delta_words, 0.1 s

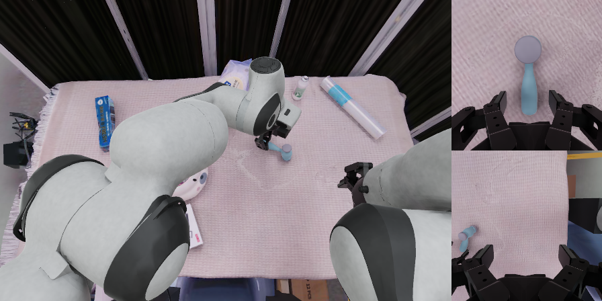R 242 515 79, 0 100 2, -6 2 -100, 85. L 144 763 346, 18 98 -12, -56 0 -83, 56. Camera 820, -1 93 37, 100 1 0

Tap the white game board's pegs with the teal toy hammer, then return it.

L left 1 up 43 near 3 tipaway 0 open 1
